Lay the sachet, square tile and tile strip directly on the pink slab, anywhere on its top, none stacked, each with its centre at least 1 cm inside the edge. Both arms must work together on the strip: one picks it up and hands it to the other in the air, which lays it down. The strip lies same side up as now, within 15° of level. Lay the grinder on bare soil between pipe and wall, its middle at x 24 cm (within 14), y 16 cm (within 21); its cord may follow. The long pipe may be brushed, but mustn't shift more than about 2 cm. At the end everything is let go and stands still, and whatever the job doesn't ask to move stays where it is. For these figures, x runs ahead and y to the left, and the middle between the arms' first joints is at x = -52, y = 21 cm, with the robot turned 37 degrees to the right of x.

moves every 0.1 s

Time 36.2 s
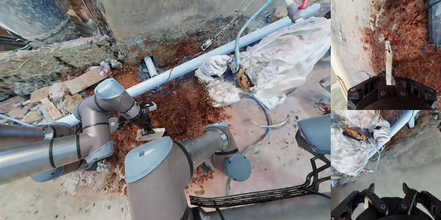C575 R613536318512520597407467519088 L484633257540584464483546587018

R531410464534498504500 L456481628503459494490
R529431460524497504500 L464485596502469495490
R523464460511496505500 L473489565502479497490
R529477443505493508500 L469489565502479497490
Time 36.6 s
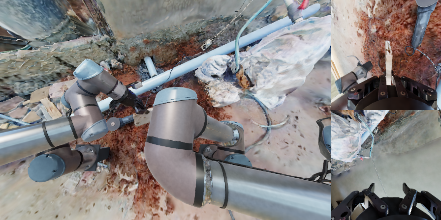C575 R620517309510496599408461508088 L476629282551583478461545581018

R520494444495493514500 L459489574502475496490
R512501446488494520500 L447487591502470495490
R474507484482498513500 L435489601502466494490
R439509522478500503500 L426492606502464494490
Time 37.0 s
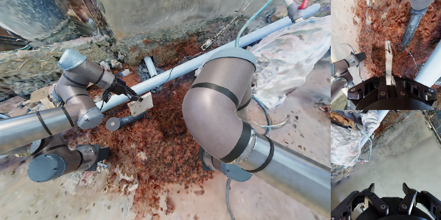C575 R622515298505503600413451506088 L464627302558581492445545570018

R414516554477502493500 L418497605502463495490
R400521574477502486500 L413501604503463495490
R394529582478502483500 L407505599502463495490
R392534583479502482500 L402509594502463495490
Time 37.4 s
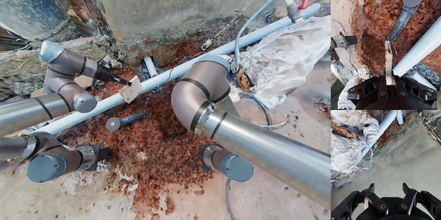C575 R600520314508522597409461516088 L444627327560579512428547551018

R392538583481503483500 L396512587502464495490
R392540583482503484500 L391514582502465495490
R392540585483505489500 L386516573502466495490
R393539586483506493500 L382518567502467495490
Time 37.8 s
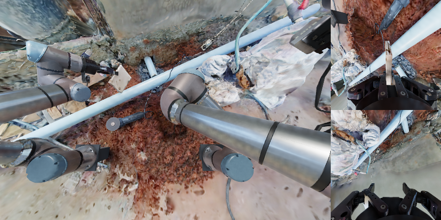C575 R577527331513534593406475522088 L422630346557577529419549531018

R398541590484508498500 L378519558502467496490
R402544593484509502500 L375519551502468496490
R410551597484511507500 L372518542502469496490
R418558601483512510500 L370516535502469496490
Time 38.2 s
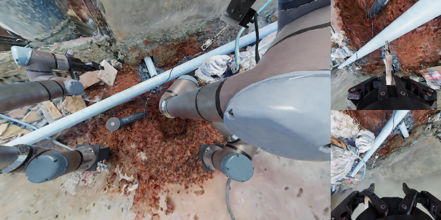C575 R552536353519546587407479532088 L393635360550574544415552509018

R429567603483514513500 L368515528502470497490
R439574605483515514500 L366514522502471497490
R451583606484516516500 L365514516502471497490
R462589605484517517500 L364514511503472497490
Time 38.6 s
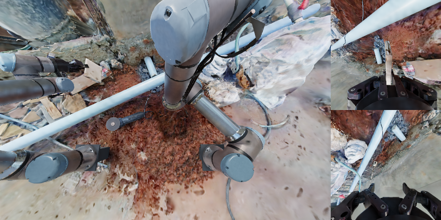C575 R534554380523561576415474547088 L357640367538572558417554486018

R474595604484518519500 L364516506503472497490
R483599602485519519500 L365517502503473498490
R494603599485520520500 L367524499503474498490
R502606597486521521500 L368530498503474498490
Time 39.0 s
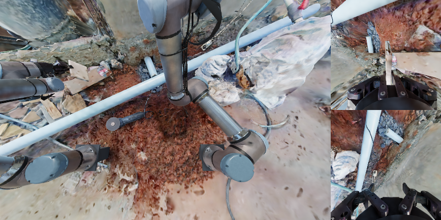C575 R529577405523574563429469563088 L324644368525570567424556469018

R512609593486522521500 L378546503503477498490
R519611589487522522500 L387559509503479499490
R528613584487523522500 L408565513502483499490
R535615580488524522500 L426568516501487500490
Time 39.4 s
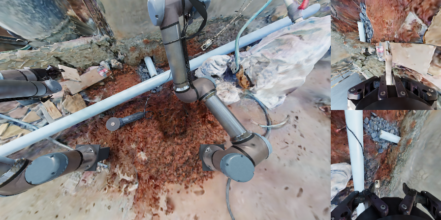C575 R532603427519584550448465578088 L297657370513569571431558457018

R542615573489524523500 L448559515501491500490
R548615568489525523500 L464549514500494500490
R548603557490523521500 L478533510500496500490
R546592547491521518500 L488520507
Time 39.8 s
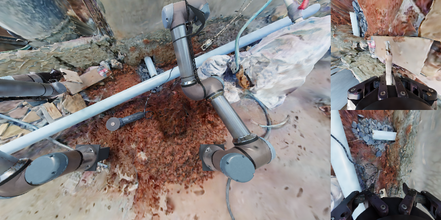C575 R543629444512591539471465589088 L286670373509569572434558452018

R538572534493516514500 L494510504
R531555525495512511500 L497504502
R521535516497508507500 L498501501
R513521509498505505500
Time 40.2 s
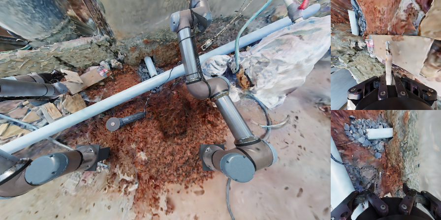C575 R551644450507594534485468593088 L285672374508569572434558452018

R507512505499503502500
R504506502
R502503501
hold
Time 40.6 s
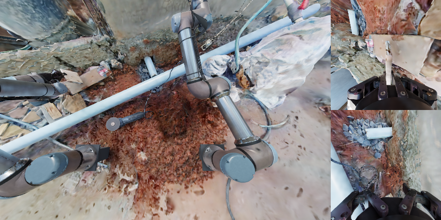C575 R552646451506594533487468594088 L285672374508569572434558452018

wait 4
L500507500
L499515500
L499522500
L498528500
L498526500
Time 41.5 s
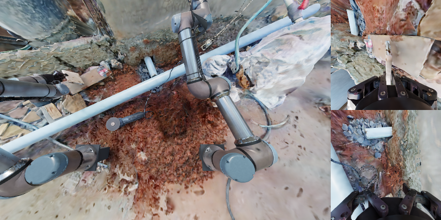C575 R552646451506594533487468594088 L285675374508569572434558452018

L498523500
L499519500
L499516500
L500511501
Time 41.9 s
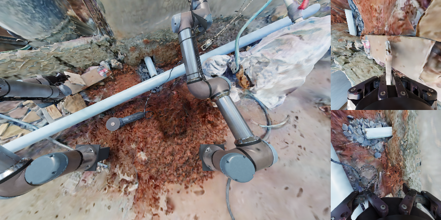C575 R552646451506594533487468594088 L285680374508569572434558452018

L500508501
L500506500500500500532
L500505500500500500532
L500505500500500500532
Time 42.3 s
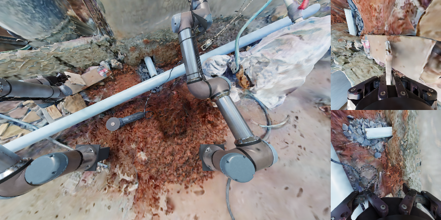C575 R552646451506594533487468594088 L285680374508568573434558452022

L500505499500500500532
L500503500500500500523
L500502500500500500509
hold
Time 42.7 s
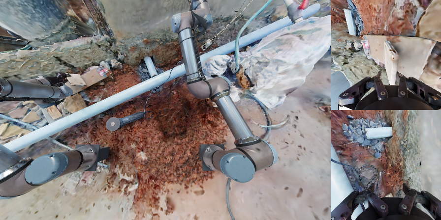C575 R552646451506594533487468594088 L285681374508568573434558452050

hold
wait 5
L498506499
L496513497
L494518496
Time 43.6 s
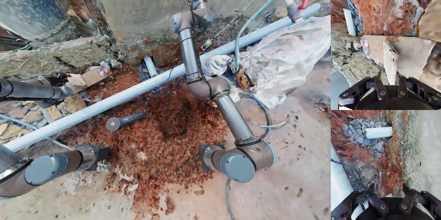C575 R552646451506594533487468594088 L284683374508568573434558452050

L492522495
L492521495
L492519495
L492516495
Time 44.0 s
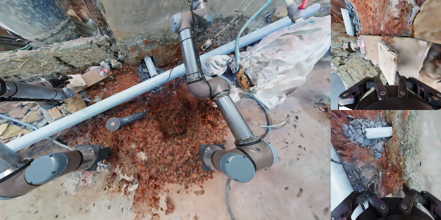C575 R552646451506594533487468594088 L282688372508568572434558452050

L492514494
R502514502500500499495 L490510493
R503529504500501498495 L488507491
R507555507500502496486 L487504490
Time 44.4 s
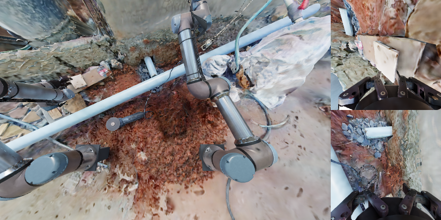C575 R552648452507594533487468594086 L280690371508568573434558452050

R509579509500503494486 L485502488
R511594511499504492481 L485499488
R513605512499504491482 L485497488
R513602512499504492482 L485485488
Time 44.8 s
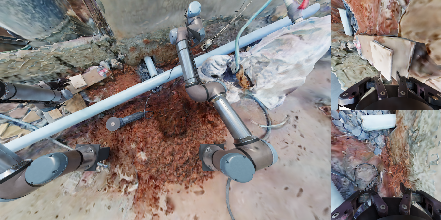C575 R555668454513594533488469594071 L277690368508568572434558452050

R512599511499504492484 L485474488
R510581508499503494489 L487467489
R508565506499503495491 L489466489
R505544503499502496500 L492474492
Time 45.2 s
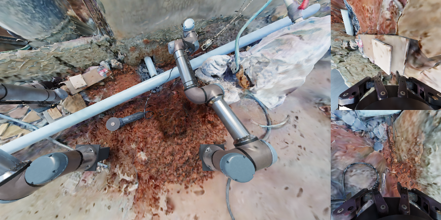C575 R557688457519593532489470595057 L273684365508568573434558452050

R503528502 L495482494
R502517501 L498490496
R501510500 L499495498
R501505500 L500497499
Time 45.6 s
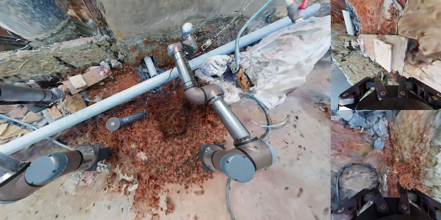C575 R558693457521593531489471595056 L272681364508568573434558452050

R500503500
hold
hold
hold
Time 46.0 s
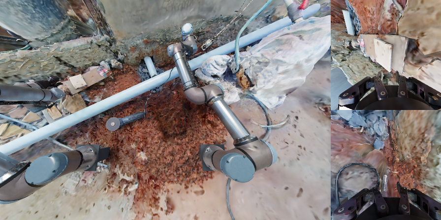C575 R558694457521593531489471595056 L273680364508568573434558452050

hold
hold
hold
R497508499500499503485
R494517499499497505485
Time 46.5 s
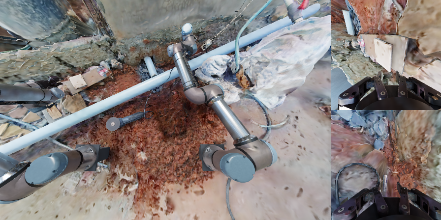C575 R558694457521593531489471595056 L273680364508568573434558452050

R493526499499497506474
R494534499498496507474
R496533501498497505486
R498531502498498504489
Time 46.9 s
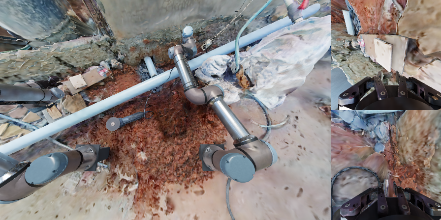C575 R556699457515594531488471595033 L273680364508568573434558452050

R500525502
R502519503
R502510504
R502508504
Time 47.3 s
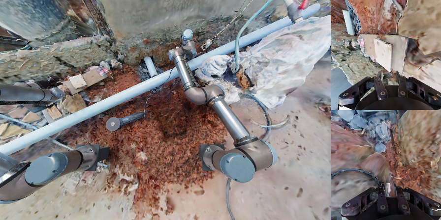C575 R556706458513595529488472595030 L273680364508568573434558452050

R502508503
R502507503
R502506503500500500494
R502506503500500500494
